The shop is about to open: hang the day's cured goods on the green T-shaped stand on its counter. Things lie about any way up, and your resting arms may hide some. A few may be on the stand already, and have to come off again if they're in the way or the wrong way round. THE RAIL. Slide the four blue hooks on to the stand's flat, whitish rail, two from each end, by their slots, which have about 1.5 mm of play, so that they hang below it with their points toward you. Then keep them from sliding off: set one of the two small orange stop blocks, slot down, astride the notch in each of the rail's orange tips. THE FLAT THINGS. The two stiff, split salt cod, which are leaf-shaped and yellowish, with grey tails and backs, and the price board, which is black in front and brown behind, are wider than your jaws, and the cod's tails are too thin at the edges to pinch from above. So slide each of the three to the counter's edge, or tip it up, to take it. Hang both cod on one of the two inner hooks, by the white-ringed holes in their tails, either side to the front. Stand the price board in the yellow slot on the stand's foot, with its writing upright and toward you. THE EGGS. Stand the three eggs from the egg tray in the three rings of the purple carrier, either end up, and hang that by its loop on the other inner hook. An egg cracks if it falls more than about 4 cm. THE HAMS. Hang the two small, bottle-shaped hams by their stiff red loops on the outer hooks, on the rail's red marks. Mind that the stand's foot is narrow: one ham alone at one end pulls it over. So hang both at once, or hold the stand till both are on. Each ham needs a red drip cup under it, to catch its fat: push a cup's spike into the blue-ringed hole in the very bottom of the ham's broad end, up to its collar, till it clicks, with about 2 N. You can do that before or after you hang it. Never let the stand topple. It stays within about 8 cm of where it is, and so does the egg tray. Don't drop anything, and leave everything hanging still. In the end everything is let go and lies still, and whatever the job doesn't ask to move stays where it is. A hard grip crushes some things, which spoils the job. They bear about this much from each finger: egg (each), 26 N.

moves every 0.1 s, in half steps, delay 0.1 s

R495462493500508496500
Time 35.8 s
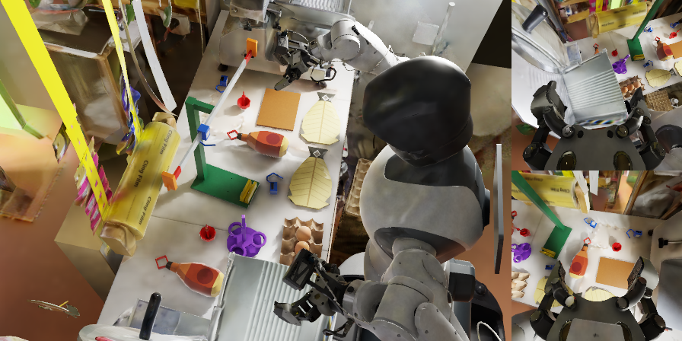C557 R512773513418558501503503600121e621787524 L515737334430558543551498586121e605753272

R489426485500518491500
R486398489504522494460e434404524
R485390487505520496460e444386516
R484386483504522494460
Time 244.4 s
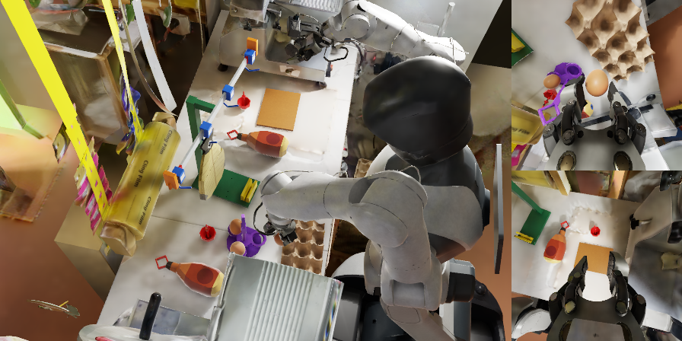C557 R526779538424564502502500600038e646767523 L517807392503600505564501423039e557691351

L476512521501526502500e469514503
L474514526501532502500e460520504
L470518526499536503500e457522506
L469520529499538503500e454526505
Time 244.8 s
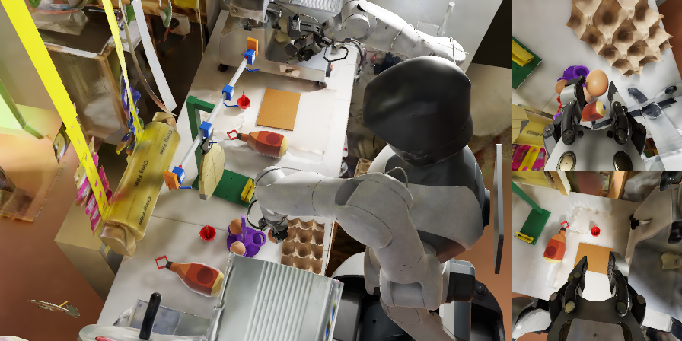C557 R526779538424564502502500600038e646767523 L512810395502600503548502412039e552694351

L468522527501538502500e454528505
L469522524501534502500e458528503
L471520519499530503500e462528503
L477518517498526501500e469526503
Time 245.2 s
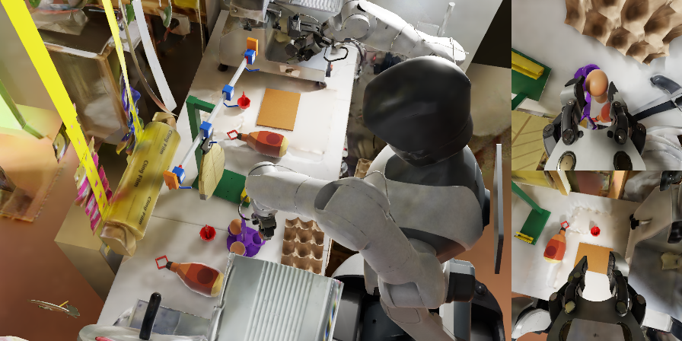C557 R526779538424564502502500600038e646767523 L505814400500600501521501402039e543700353

L481514512498520501500e475520502
L489508509500512500500e485512500
L496502506e495504498
hold
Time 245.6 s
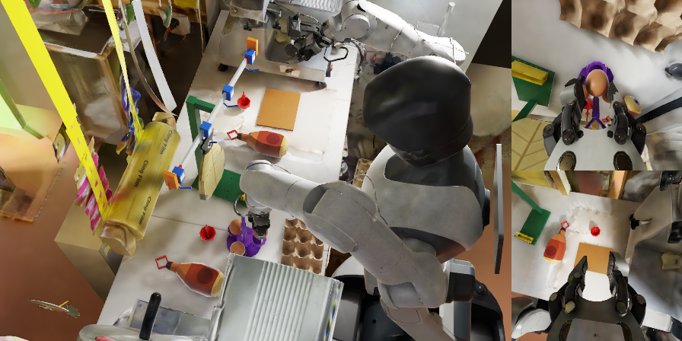C557 R526779538424564502502500600038e646767523 L502816402500600500512500401039e539703353

hold
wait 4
L497512499
L495524498
L492530497
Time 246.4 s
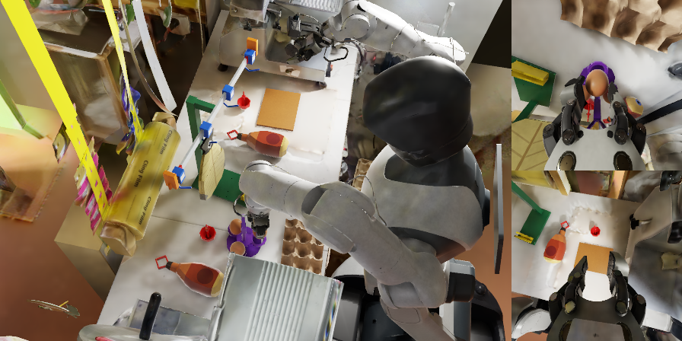C557 R526779538424564502502500600038e646767523 L502817402500600501511501401039e538703353

L494522496e502504525
L497524497e505504526
L496524495
L497518497
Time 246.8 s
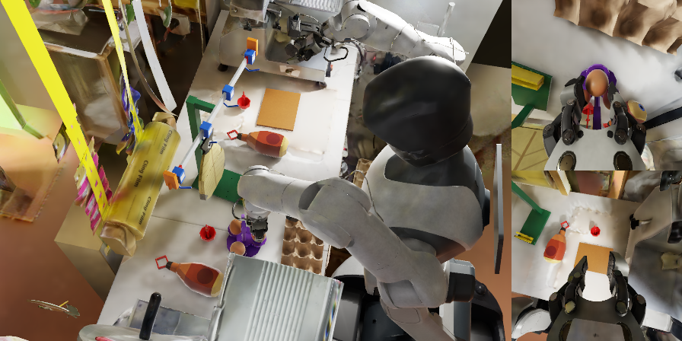C557 R526779538424564502502500600038e646767523 L501822402500600501511501401039e537705357

L499508498498498501514
L499502498498498501513
L499502498498500501508
hold
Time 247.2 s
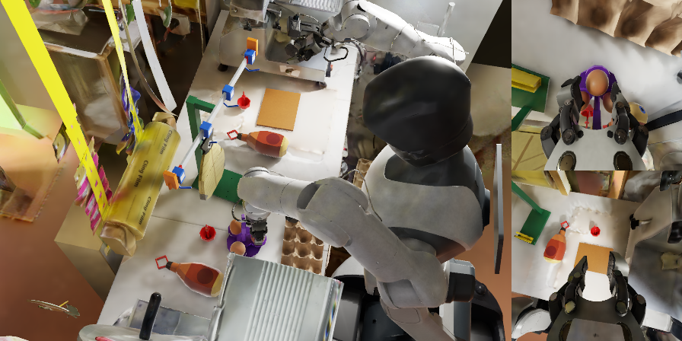C557 R526779538424564502502500600038e646767523 L501824402500600501512501401050e537706357

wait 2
L499474498
L499450498
L498436501
L499436503
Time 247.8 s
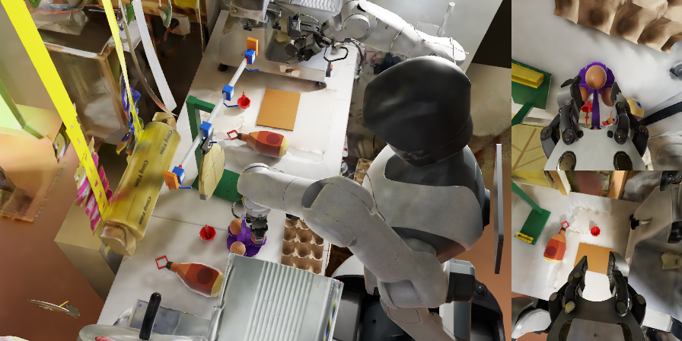C557 R526779538424564502502500600038e646767523 L501818401500600500512500401051e539703357

L499460503e528478503
L497484503e517490510
hold
hold
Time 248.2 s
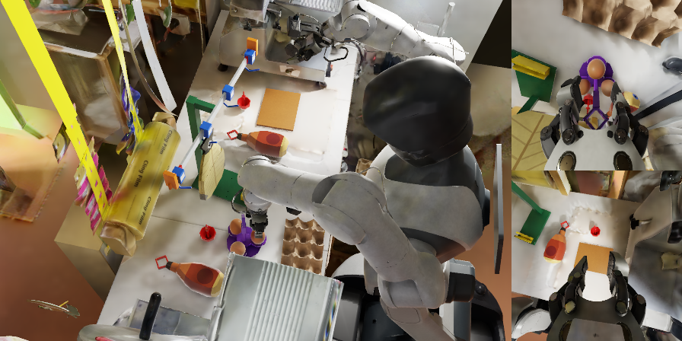C557 R526779538424564502502500600038e646767523 L501812402500600500512500401051e543700356

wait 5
R493522503510490493500
R485542506520480485500
R481556502518476481500
R481554495516474482500
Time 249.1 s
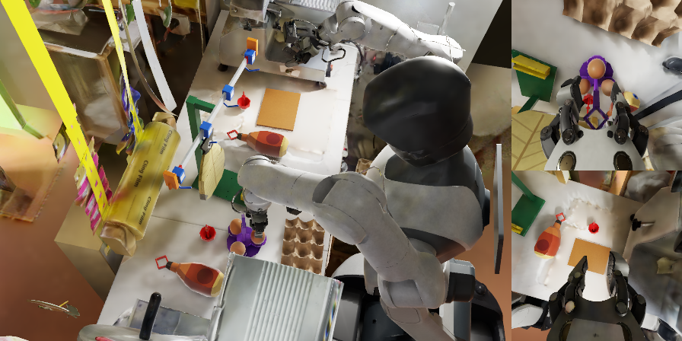C557 R524784538428569501492490599038e643766524 L501812402500600500512500401051e544700356

R481554491514472483500
R481554486513470484500
R482554484511468486522
R484552483511468486522
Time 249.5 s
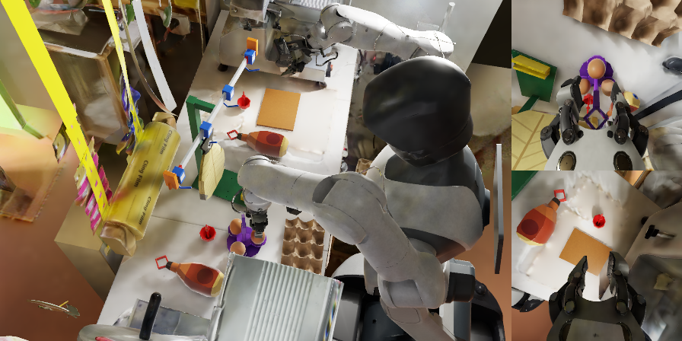C557 R520794536436577494469482593042e636763527 L501812402500600500512500401051e544700356

R486550482511468486513
R484548479511468486500
R484546479512468488500
R484544479512468488500
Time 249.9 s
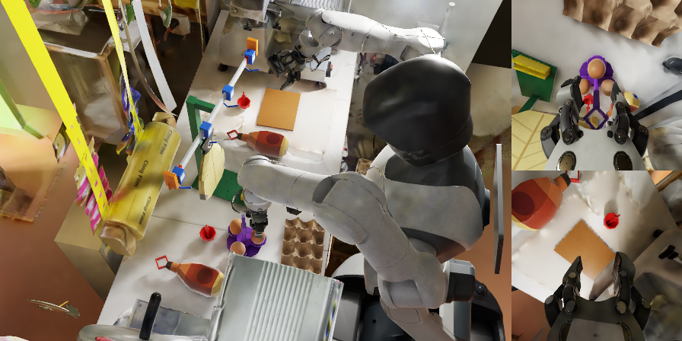C557 R518804532446583487446478581059e628761528 L501812402500600500512500401051e544700356

R486544482511468486500
R487542484513468485500
R486540489516470487500
R486538489516472487500
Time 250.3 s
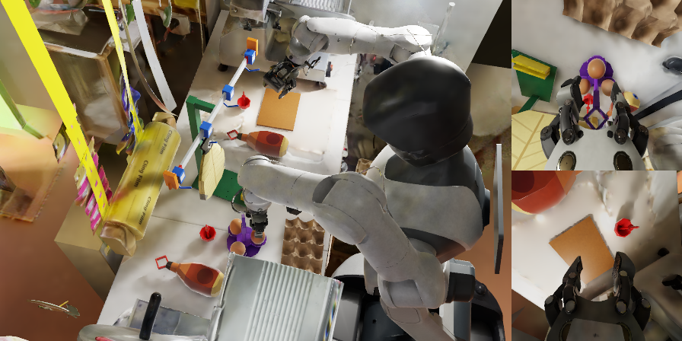C557 R515813529459590485425476561059e618759529 L501812402500600500512500401051e544700356

R488536492517472484500
R487534495518472481500
R490522507520474480500
R493514525527472477500e403344442
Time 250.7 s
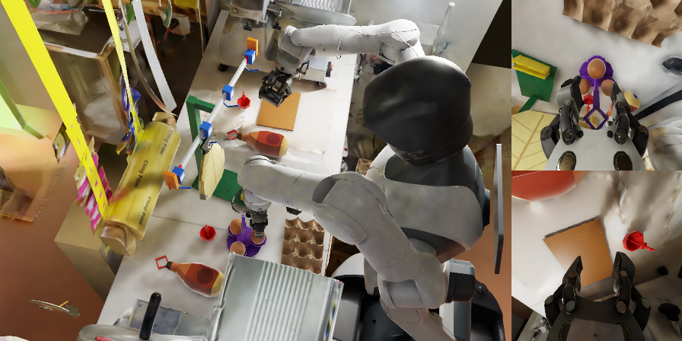C557 R512820525469594485414479546059e608751527 L501812402500600500512500401051e544700356

R499508542530472474500e382348414
R499502548529474472500e372380397
R501500548527476471500e371424388
R501502541522476471500
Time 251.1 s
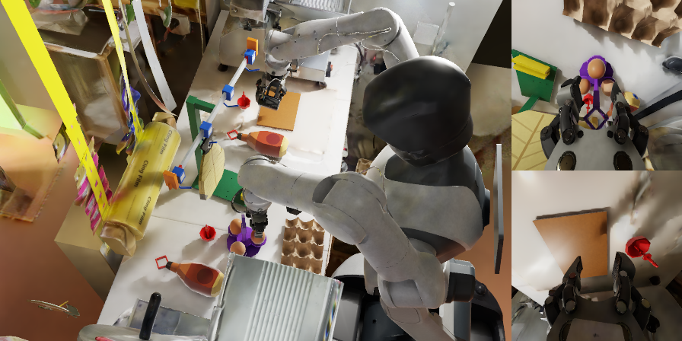C557 R511823529487599493404489526059e588728513 L501812402500600500512500401051e544700356

R504504540514476472500
R504502533507480477500e422524442
R503502531507484482500
R501502517504492489500
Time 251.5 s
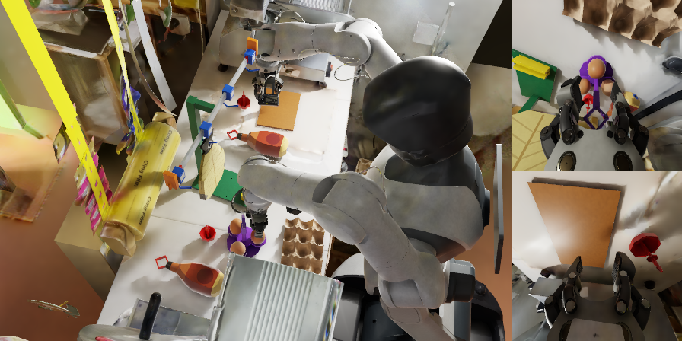C557 R512824536505600500401505510059e570727498 L501812402500600500512500401051e544700356

R500502511501494493500
R504498514499492492500e471520478
R502498514499490492500e466524473
R507498521504490489500
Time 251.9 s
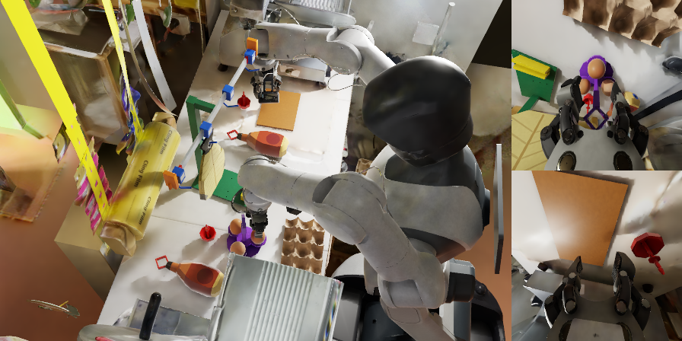C557 R512823537510599499401510504059e565732496 L501812402500600500512500401051e544700356

R505500515500490491500
R503500512499492494500
R501502508e484518489
R500502504e489510490
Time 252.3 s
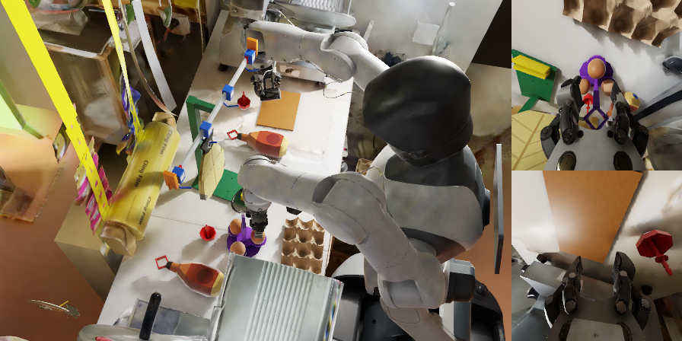C557 R513823540515599499401515498059e562736494 L501812402500600500512500401051e544700356

R502500506
hold
hold
R501526502
R503554501
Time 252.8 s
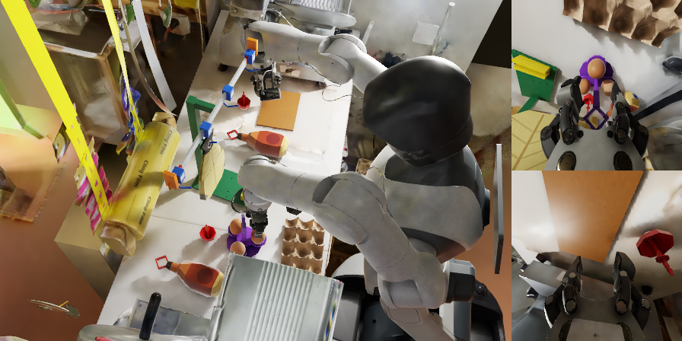C557 R513824541516599501401516498059e560737493 L501812402500600500512500401051e544700356

R506552498
R505536496e487526495
R507518495499502498500e487510486
R516510497
